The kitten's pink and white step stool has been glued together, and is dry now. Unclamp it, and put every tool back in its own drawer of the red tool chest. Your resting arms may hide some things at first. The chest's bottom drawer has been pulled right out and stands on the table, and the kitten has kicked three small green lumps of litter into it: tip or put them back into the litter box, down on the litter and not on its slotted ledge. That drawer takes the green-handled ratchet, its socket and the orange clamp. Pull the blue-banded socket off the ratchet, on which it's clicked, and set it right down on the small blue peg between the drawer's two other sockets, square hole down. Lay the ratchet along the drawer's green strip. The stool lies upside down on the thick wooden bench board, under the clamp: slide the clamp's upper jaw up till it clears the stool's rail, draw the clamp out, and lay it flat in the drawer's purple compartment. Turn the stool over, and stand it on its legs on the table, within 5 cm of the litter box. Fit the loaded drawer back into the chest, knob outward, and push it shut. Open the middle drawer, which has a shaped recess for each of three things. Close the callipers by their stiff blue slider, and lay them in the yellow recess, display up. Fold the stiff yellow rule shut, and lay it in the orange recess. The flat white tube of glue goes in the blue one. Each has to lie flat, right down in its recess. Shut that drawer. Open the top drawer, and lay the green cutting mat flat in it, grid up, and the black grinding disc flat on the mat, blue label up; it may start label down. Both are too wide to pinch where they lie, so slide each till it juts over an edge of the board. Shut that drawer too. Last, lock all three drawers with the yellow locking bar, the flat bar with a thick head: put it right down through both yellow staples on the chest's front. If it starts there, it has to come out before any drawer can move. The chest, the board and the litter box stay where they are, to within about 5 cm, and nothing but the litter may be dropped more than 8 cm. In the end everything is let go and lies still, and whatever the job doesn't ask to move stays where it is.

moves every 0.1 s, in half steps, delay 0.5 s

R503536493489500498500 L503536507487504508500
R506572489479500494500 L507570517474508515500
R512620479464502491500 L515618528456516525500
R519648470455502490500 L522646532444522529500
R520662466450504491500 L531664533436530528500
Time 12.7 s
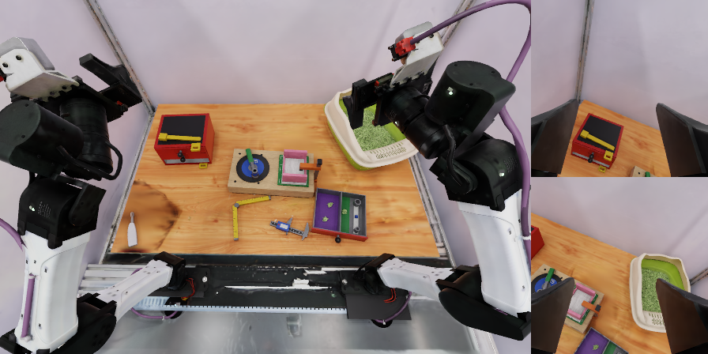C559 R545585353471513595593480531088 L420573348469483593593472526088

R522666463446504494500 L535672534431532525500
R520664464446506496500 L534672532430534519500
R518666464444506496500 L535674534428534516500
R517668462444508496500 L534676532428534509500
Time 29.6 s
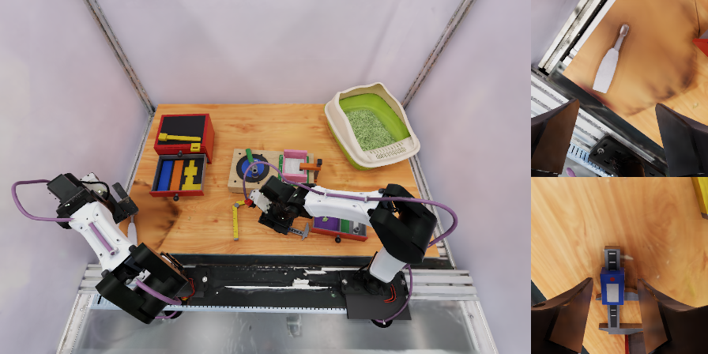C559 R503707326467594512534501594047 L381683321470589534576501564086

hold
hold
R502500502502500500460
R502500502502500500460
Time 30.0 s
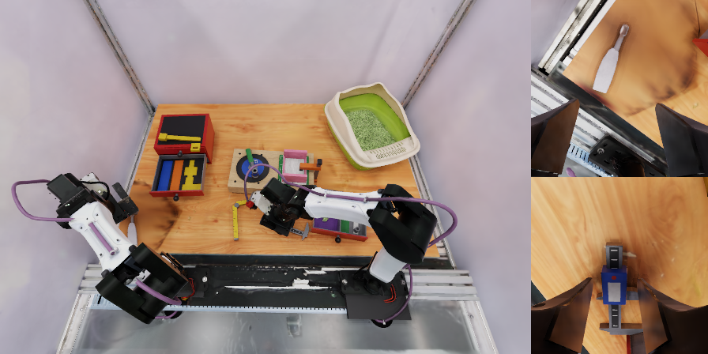C559 R505709324469594510534501594047 L381683321470589534576501564086

R502500502502500500466
R502498500500500500475
R500498500500500500475
R500498500500500500475
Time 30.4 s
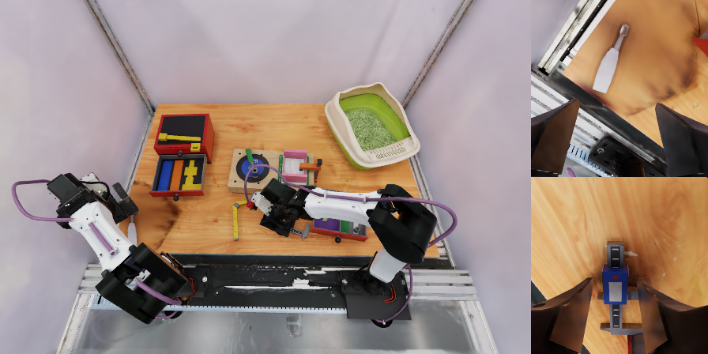C559 R505709324468594510534501594035 L381683321470589534576501564086

R483486507
R466474514500502500490
R467472518500520500490
R474472523500538500490
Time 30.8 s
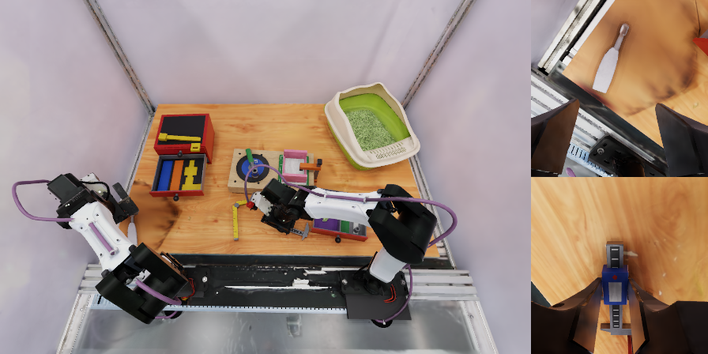C559 R505709324469594510534501594026 L381683321470589534576501564086

R496476523502552500490
R510484521500560498490
R512484522502564500490
R513484524502566500490
R515484524502568500490
R517484523502568500490
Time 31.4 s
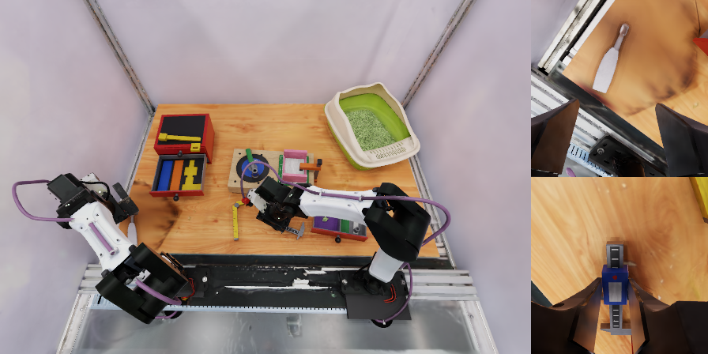C559 R501708326470594514545501590026 L381683321470589534576501564086

R519484527502570500490
R520484531504570499490
R520488531504566499490
R516492530504562499490
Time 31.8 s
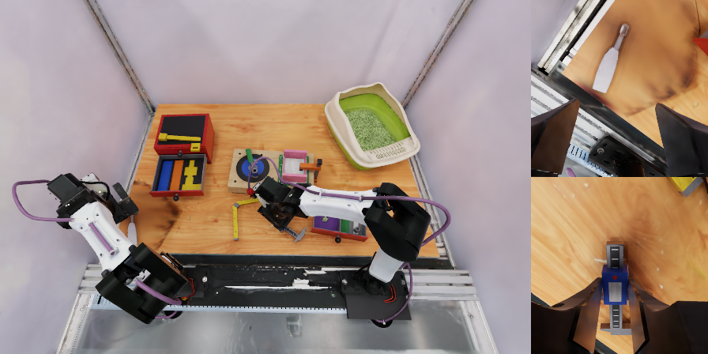C559 R503708328476595521568501574026 L381683321470589534576501564086

R514498530504556499490
R514506530504552499490
R511502528504538499490
R509496527506526499490
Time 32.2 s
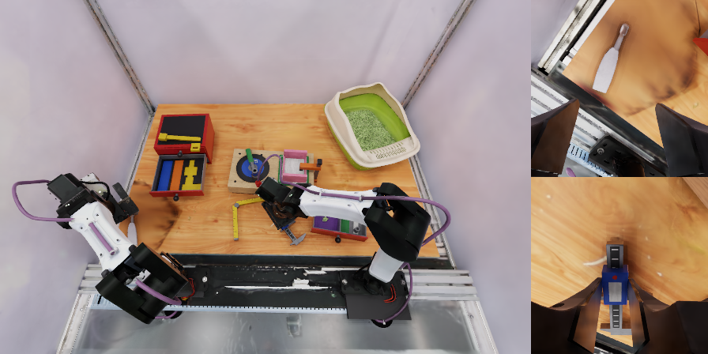C559 R505708329484595527586500551026 L381683321470589534576501564086

R511496524506518497490
R508496523506512497490
R506496521504510497490
R506496521504510497490
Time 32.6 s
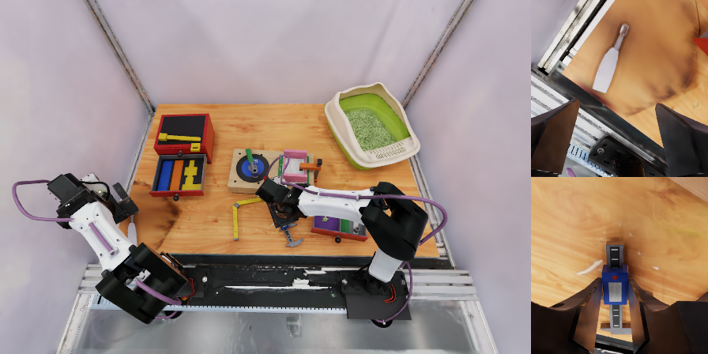C559 R506709330489595530595501532026 L381683321470589534576501564086

R506496519504508497490
R505496515504504497490
R504496509
R503496507
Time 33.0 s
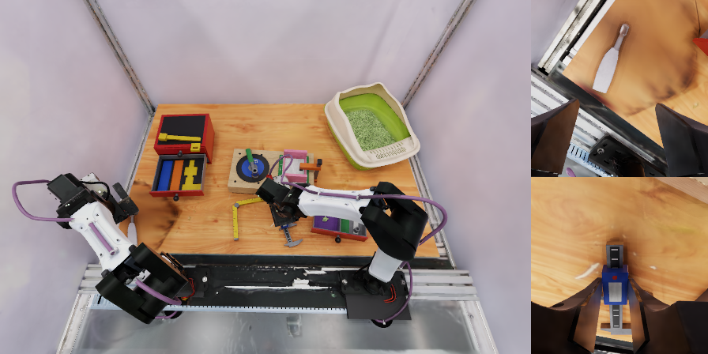C559 R507709331490595531596501527026 L381683321470589534576501564086

R503496506
R501496504
R500498500
hold
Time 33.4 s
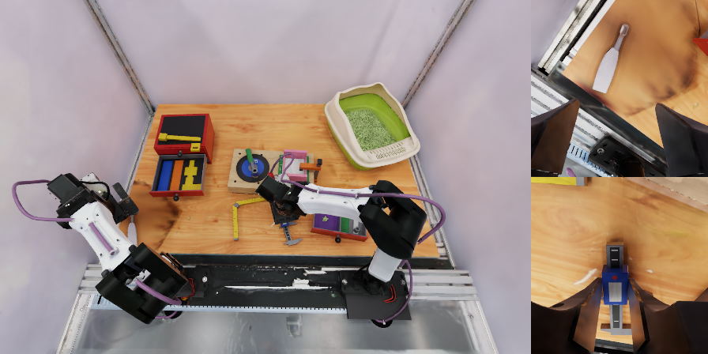C559 R507709333492594532597501524026 L381683321470589534576501564086

hold
R497498496
hold
hold
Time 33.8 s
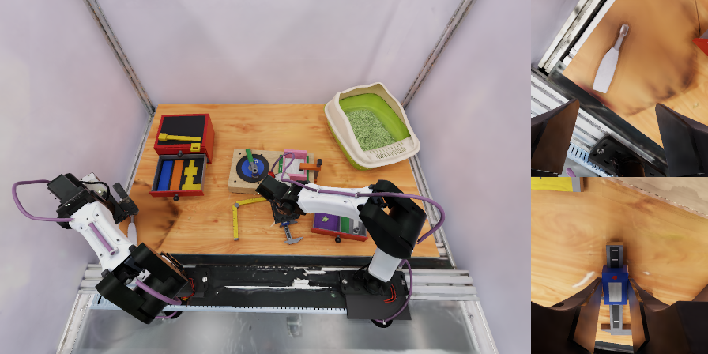C559 R507709334493594533597499523026 L381683321470589534576501564086

hold
hold
hold
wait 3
R498500498500500500521
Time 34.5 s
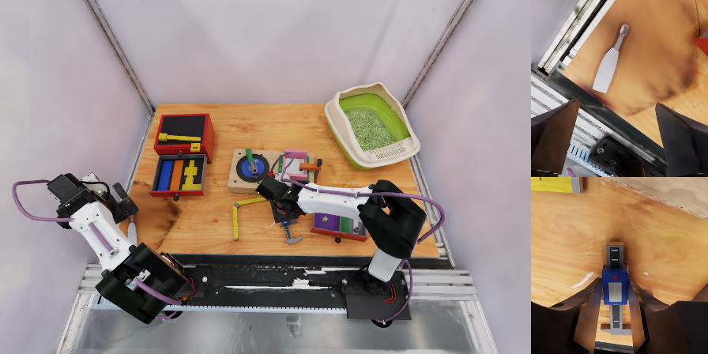C559 R507709334493594533597499524026 L381683321470589534576501564086

R500500498500500500521
R500500498500500500520
hold
hold
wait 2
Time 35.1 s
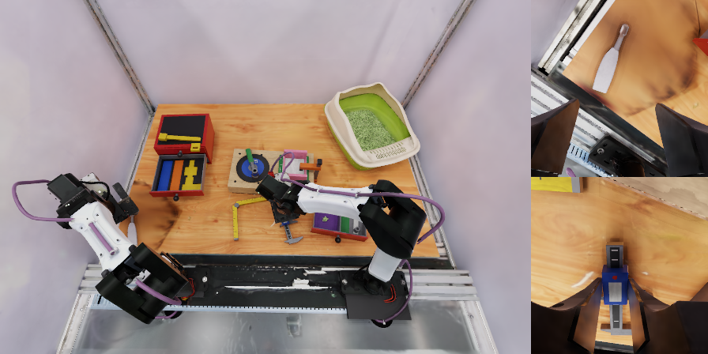C559 R507709334493594533597499524043 L381683321470589534576501564086

R502472498
R501444496498496500500
R501440496498488498506
R501446494496480501506
R510466486493466497506
R514482479489456494500
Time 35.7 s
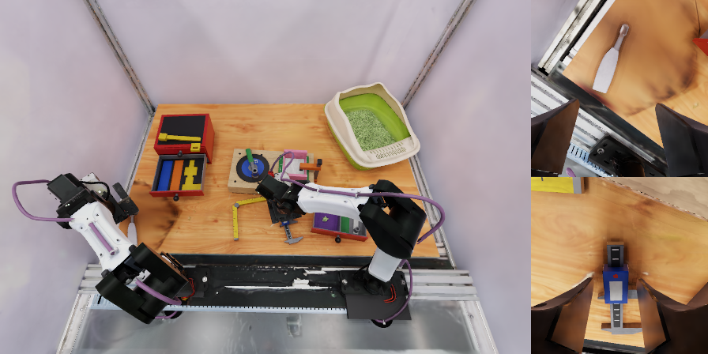C559 R507709334493594533597499524046 L381683321470589534576501564086

R513488481489456494508
R508486486491460498507
R508484486492458500505
R506482487492452501500
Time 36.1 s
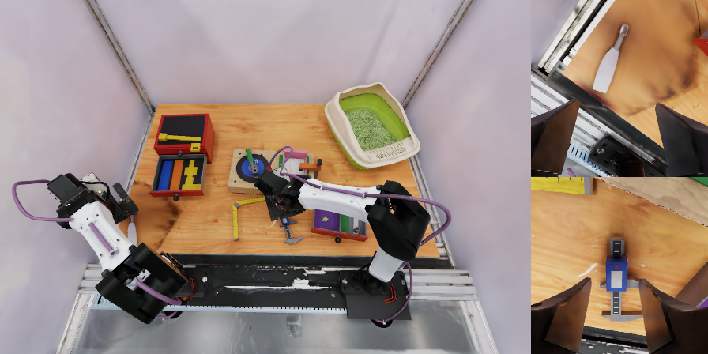C559 R507702334493594532595497530051 L381683321470589534576501564086

R506482487492452501508
R506484487493456503508
R505488485493456503508
R507488482491456504500
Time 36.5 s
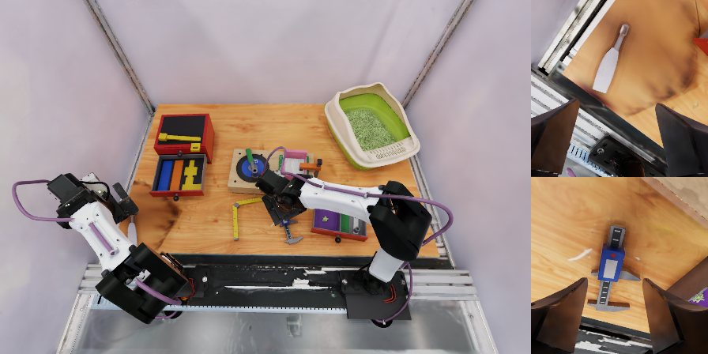C559 R509703331492596526588494548059 L381683321470589534576501564086

R509490482491454504507
R510492480491452504505
R510492480493456503509
R510494480493458503506
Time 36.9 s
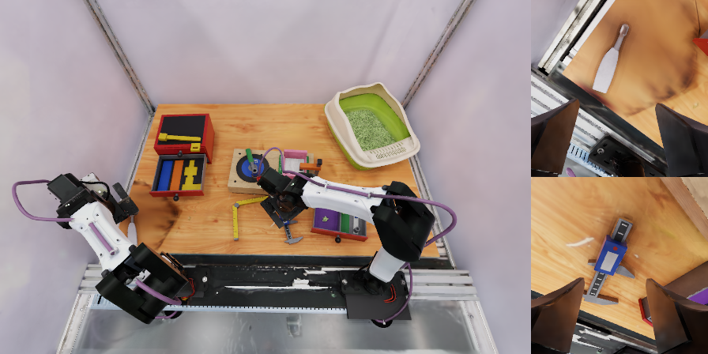C559 R510701330488597520574495567068 L381683321470589534576501564086

R514496477493454505506
R518498474491450506500
R519500472491454506508
R514500475493458505508
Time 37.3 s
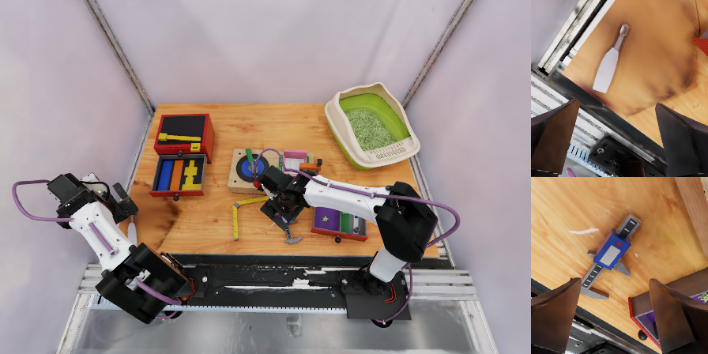C559 R511700329485598516561497579074 L381683321470589534576501564086

R513500471493448507506
R516500468492436510500
R522498463492422514500
R523496461493410520500
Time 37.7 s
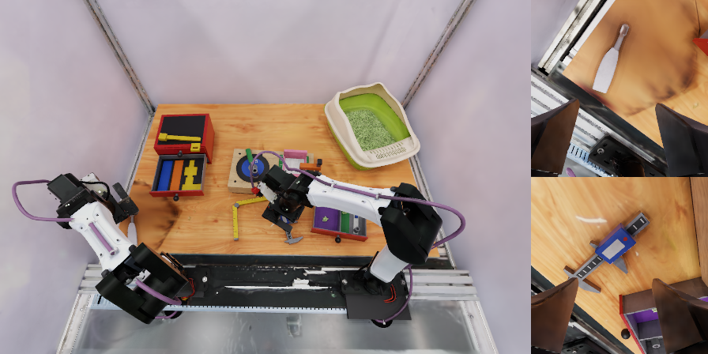C559 R512700328482598511545498590082 L381683321470589534576501564086

R521496461496414521500
R515498461496418521500
R506500468495442517500
R501502471494462513500
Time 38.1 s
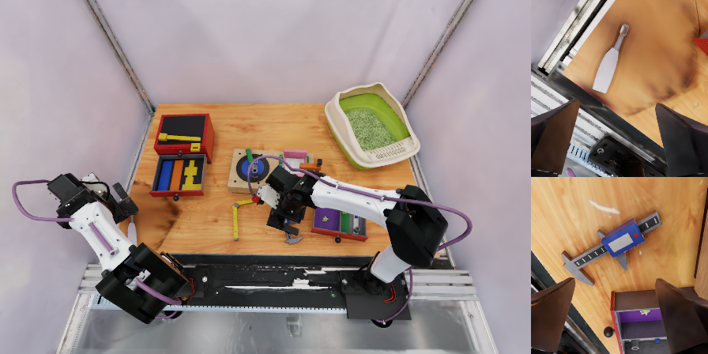C559 R514699326478597505521500598087 L381683321470589534576501564086

R501504475492480510500
R502504477491488508500
R502504477491494506500
R502504479491496506500
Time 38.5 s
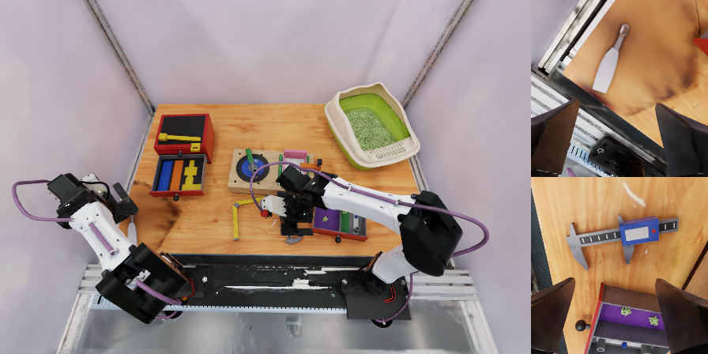C559 R518698323471596496485499599087 L381683321470589534576501564086

R503502481493498503500
R500500488494498503500
R499500494
R499500496
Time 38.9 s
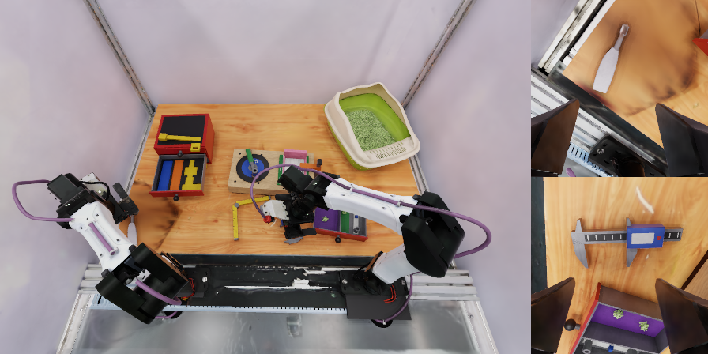C559 R518698322470595494478499597087 L381683321470589534576501564086

hold
hold
hold
hold
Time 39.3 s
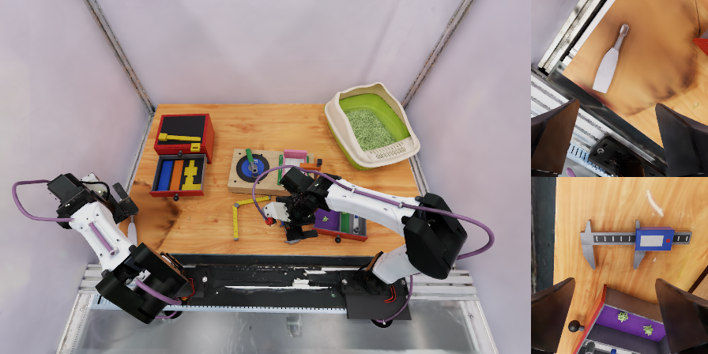C559 R518698320468594491476501597087 L381683321470589534576501564086

R502520500
R502536500
R502546502
R494536509
R488532514
R486530515
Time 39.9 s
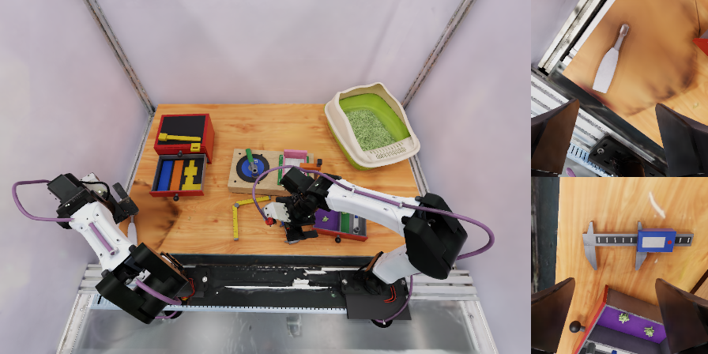C559 R518699320468594490476502597087 L381683321470589534576501564086

R488530514
R490530512
R490528512
R492528512
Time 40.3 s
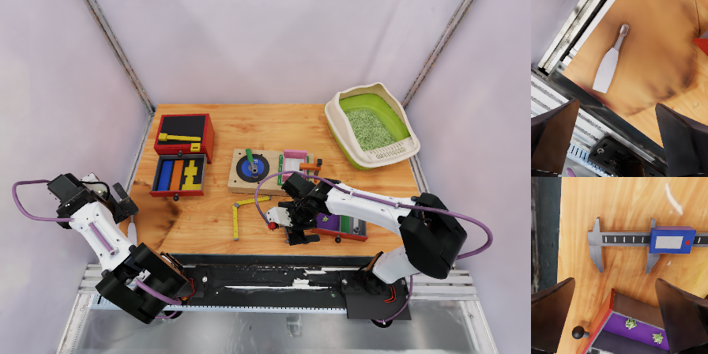C559 R520704318469594489476504597087 L381683321470589534576501564086

R492528512
R492524512
R490518512
R490512512
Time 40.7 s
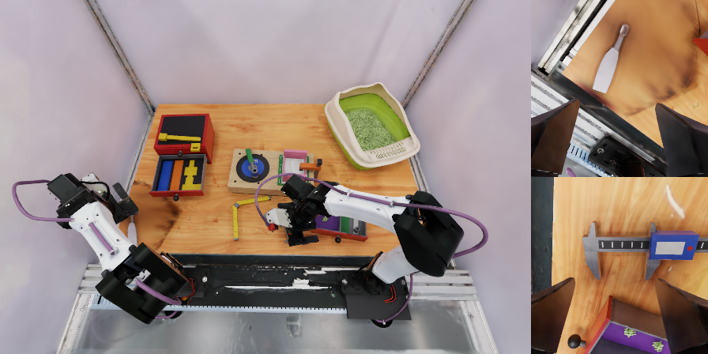C559 R520707318469594489476503597087 L381683321470589534576501564086

R492510512
R494510509
R494510509
R493508507
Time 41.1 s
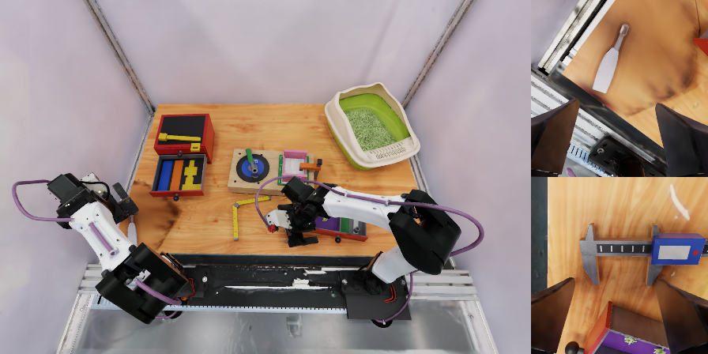C559 R520709318469594489476503597087 L381683321470589534576501564086

R495504507
R497504505
R499504504
R499504504
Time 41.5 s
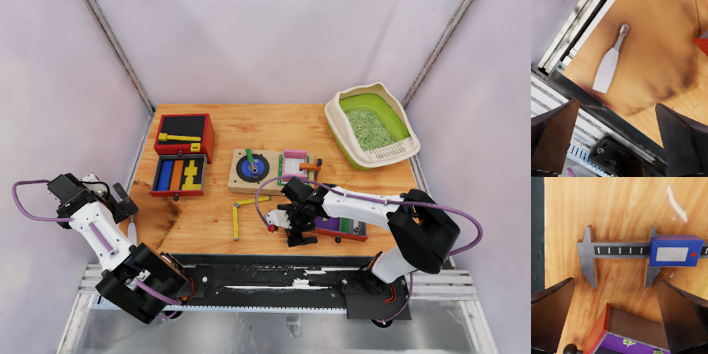C559 R519710319468594490476502597087 L381683321470589534576501564086

R498502502
R498500502
R500500502500500500460
R500500502500500500460
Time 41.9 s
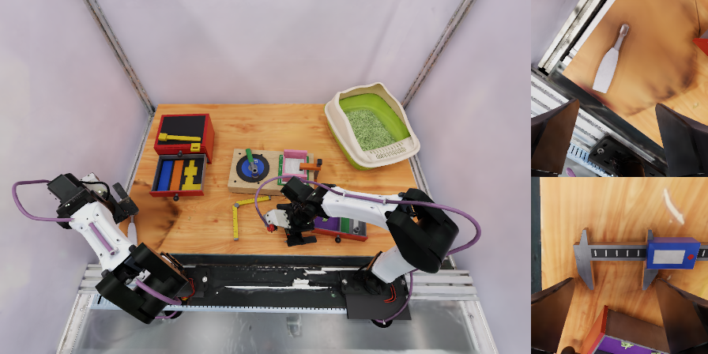C559 R519710319468594490476502597087 L381683321470589534576501564086

R502500500500500498460
R504500497498500498460
R504500497498500498460
R503500495497500496469
R503500495497500496484
R503500495497500496484
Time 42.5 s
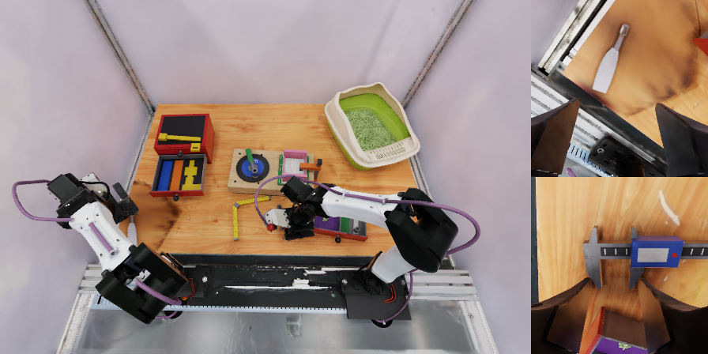C559 R518710320467594491476501597046 L381683321470589534576501564086

R503500495497500496484
R503500495
R503500495
R504500497
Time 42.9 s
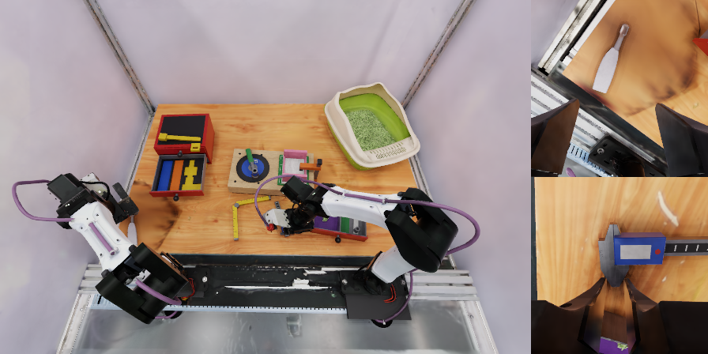C559 R518710320467594491476500597017 L381683321470589534576501564086

hold
R502498500500502500528 L494510499496508499486
R502500498500500500528 L489520498491514498486
R504472499500504500525 L485536497489524496486
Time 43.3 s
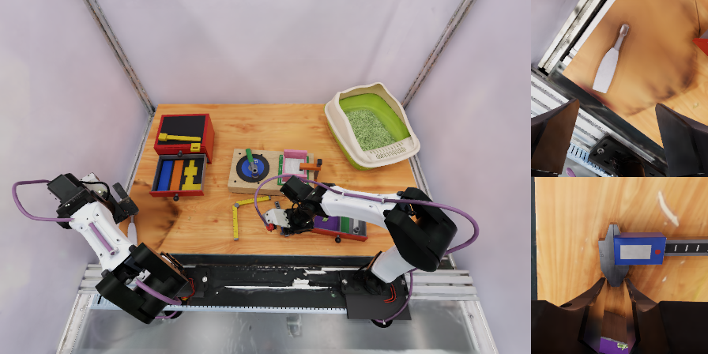C559 R518710320467594491476501597017 L381683321470589534576501564086

R504446509504506501500 L481548495487532494500
R511440514506516501508 L484540499491528496487
R512436522509524502508 L491528504495524495489
R522444529511536504512 L493526505497526496485
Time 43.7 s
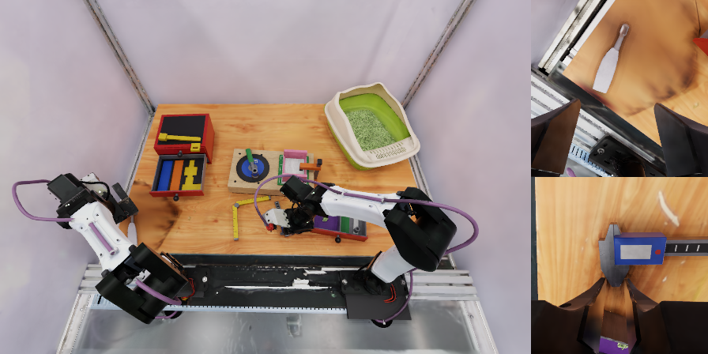C559 R519710319468594488476504597041 L381684320471590534578501563073

R532452531509546502507 L491530506497528494492
R541452535511558502505 L486546503496534491494
R549450534510566500500 L484556503493540487500
R540460527508556500510 L491542504498532490500
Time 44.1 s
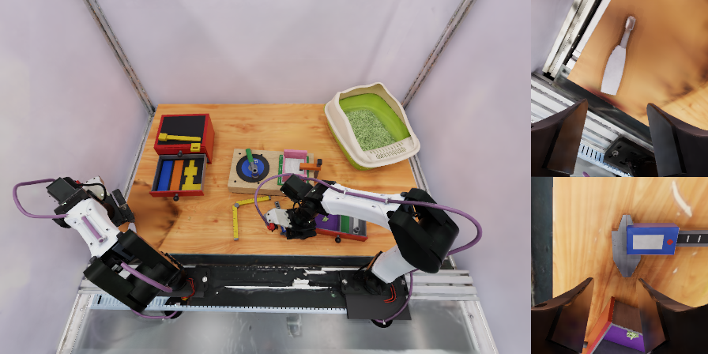C559 R521705318470595488479506598050 L379690319477593529584504554060

R530472519506542501510 L497524507501524494500
R530478517506540501510 L501506508506514497500
R534474520506544501500 L503502507506508497500
R546464526509554502500 L505502505505504495500
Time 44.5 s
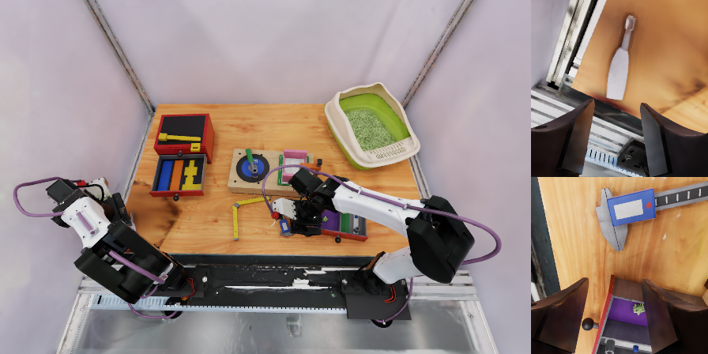C559 R526700322470595497503504600057 L376695318483594528590504543052

R550462527511560502500 L507502505505502495500
R539468521509550502513 L507502503505502495500
R525476516509536502513 L507504503
R530476519509540502510 L506504501
